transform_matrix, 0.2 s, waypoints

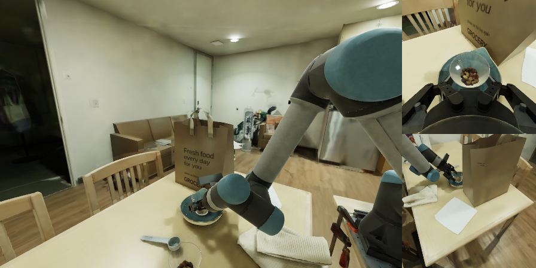R 576 190 51, 58 -40 -71, -57 -82 1, 85. Camera 286 660 485, 53 -81 -23, -84 -55 1
matrix: 0.586 -0.567 0.579 0.576 -0.398 -0.824 -0.403 0.190 0.706 0.005 -0.709 0.051; gripper: 0.085

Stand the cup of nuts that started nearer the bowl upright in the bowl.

matrix: 0.585 -0.567 0.580 0.542 -0.399 -0.824 -0.403 0.213 0.706 0.005 -0.708 0.098
